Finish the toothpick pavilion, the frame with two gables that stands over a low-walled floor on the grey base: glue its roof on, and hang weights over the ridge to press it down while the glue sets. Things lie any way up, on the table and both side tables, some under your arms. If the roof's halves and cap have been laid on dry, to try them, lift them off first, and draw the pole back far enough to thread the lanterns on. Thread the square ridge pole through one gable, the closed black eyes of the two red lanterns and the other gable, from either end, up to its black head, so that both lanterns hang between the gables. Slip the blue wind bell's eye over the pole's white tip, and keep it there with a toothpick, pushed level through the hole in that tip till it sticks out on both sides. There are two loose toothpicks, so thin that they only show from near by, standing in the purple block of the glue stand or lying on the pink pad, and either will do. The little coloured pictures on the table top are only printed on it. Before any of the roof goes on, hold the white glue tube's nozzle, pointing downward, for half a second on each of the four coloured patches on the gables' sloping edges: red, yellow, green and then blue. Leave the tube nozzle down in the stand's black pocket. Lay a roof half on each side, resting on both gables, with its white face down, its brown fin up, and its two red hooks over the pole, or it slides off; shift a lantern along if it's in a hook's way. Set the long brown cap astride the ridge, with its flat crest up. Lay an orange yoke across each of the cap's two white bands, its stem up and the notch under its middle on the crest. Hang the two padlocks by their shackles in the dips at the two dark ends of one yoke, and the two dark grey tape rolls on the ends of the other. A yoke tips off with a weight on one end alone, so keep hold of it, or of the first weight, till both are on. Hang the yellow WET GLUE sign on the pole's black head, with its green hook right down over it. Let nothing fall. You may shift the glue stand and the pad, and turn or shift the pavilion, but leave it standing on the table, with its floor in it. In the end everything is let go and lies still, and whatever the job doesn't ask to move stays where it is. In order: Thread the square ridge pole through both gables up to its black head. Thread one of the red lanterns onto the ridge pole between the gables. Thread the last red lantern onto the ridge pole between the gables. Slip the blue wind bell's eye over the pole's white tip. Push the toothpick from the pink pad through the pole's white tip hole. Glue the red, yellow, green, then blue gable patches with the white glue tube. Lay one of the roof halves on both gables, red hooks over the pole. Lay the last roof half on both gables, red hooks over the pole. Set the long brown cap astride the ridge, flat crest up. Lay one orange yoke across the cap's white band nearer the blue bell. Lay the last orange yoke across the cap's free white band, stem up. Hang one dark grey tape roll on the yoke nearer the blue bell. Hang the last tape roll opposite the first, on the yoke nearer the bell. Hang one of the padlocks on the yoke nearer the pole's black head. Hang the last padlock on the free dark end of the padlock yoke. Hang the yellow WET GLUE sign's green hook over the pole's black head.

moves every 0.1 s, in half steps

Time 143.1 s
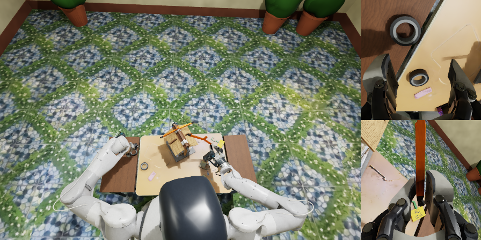C562 R552779352461517590564434540011e631735250 L423813350513598517584480551072e382732270

R461432518528458458490 L460556510463516528500
R451442523534462460490 L468538508475510521500
R447446529540466462490 L478524507487506515500
R432460532546472465490 L488510505494502506500
R424466536552478469490 L496504502
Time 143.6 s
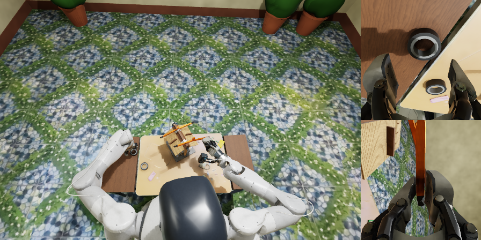C562 R538768356439508579526408529011e630735254 L418820352501600500589499546072e390732282

R428486530545484476490
R441498527539488480490e466546542
R469514520523494487490e475536521
R491526513506498498490
R502518506
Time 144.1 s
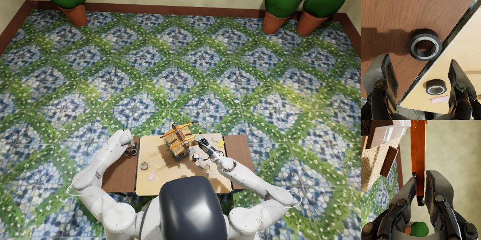C562 R526769361432497573509401505011e624744263 L417821352500600500589500546072e390732282

R502504504
hold
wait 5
R500504502
R500510504502502500490
R502512502
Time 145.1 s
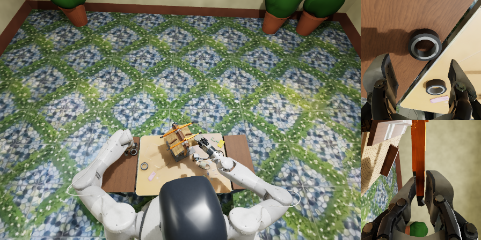C562 R526770362432496573510401504011e623745264 L417821352500600500589500546072e390732282

R502514500
R502514502
R500514500
R498516498
R498510498
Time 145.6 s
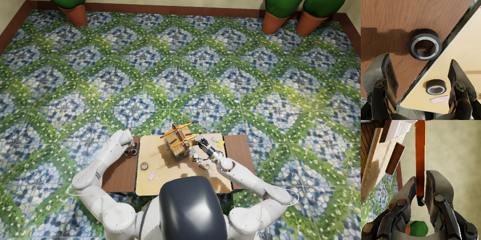C562 R526773362432496574510401504011e623746264 L417821352500600500589500546072e390732282

R500506498
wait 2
R500504500
R500504500
R500504500500500500518
R500504498500500500518
R500504498498500500515
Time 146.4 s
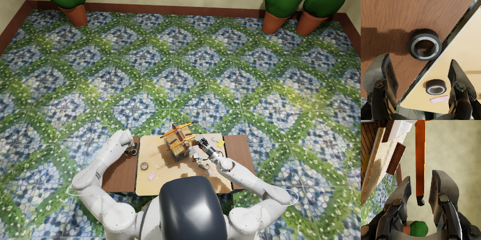C562 R526773362432496574510401504026e623746264 L417821352500600500589500546072e390732282

R500504498
hold
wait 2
R515502483
R530500466
R541508448494500496500
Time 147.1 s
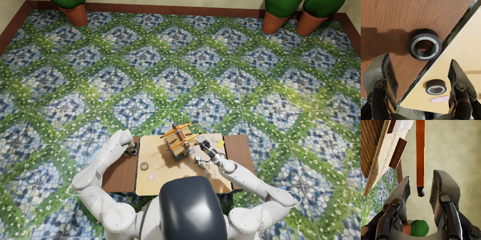C562 R531773358432497574510401505028e625744260 L417821352500600500589500546072e390732282

R541514436488500495500
R520538431467496486500
R500558428449494481500
R486554429443494479500
R486554433443494477500
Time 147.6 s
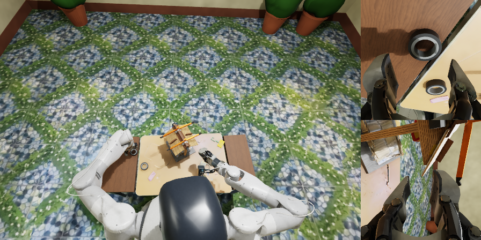C562 R533788339433536564494411544028e631735252 L417821352500600500589500546072e390732282

R476548433443494479500
R469546438443498479500
R437534437445502481500
R413526439447506483500
R383508446455512488500e421586598
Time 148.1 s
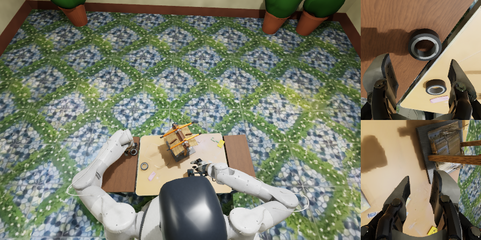C562 R520800322445576536484448584028e623742264 L417821352500600500589500546072e390732282

R370498459463518490500e391594604
R356488466472520498500
R358482476478522497500
R359486482480524501500
R357490488482526503500
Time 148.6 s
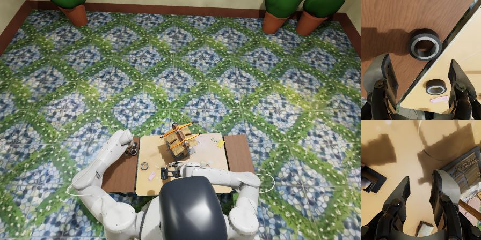C562 R486798315454585527502471596028e592760285 L417821352500600500589500546072e390732282

R362512495480528507540
R362526499481528513540
R381560516481530523533e411528491
R391580528482528531514e436536471
R422596538484526529505
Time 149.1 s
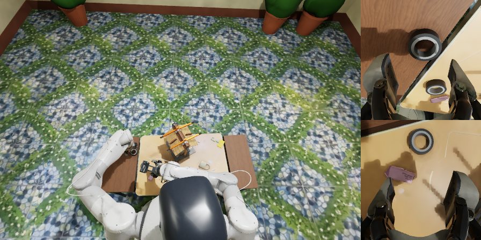C562 R454808319443578526529489595073e566768286 L417821352500600500589500546072e390732282

R432594534486524531500
R459570526491518521500
R477548515493512512500
R487518511496506506500
R498508504
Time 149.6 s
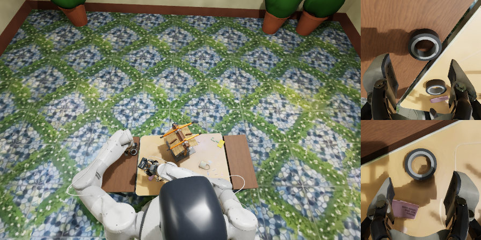C562 R445820324436571529541500591074e560773279 L417821352500600500589500546072e390732282

hold
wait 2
R492510504 L502514500
R482520509 L502526500
R475530513 L504540498
R473534513 L504544500
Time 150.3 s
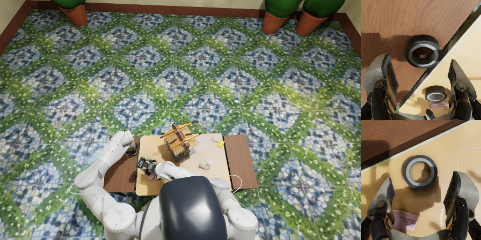C562 R441824326435571528541501591074e556773279 L418826352500600501589499546072e392734283

R477530511 L504538500
R482526509 L502530498
R492514504500500500464 L500516498498500500464
R498506502500500500464 L500506498498500500464
R500502502502500500475 L498502500500500500475
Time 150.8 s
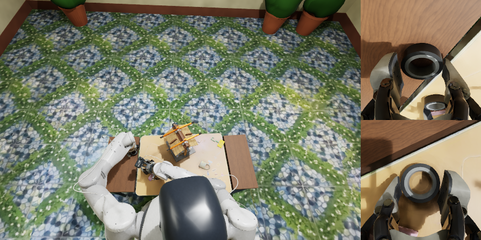C562 R438828327435571528541501591053e552772279 L419831352501600500589500546056e394736284

R502502502502500498485 L498500500500500500482
R502502500500500498485 L498500500500500500482
R502502500500500500485 L498500500500500500482
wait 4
R502478500 L500476500
R502454498 L502452498
R526430491504506498490 L526428503520512499490
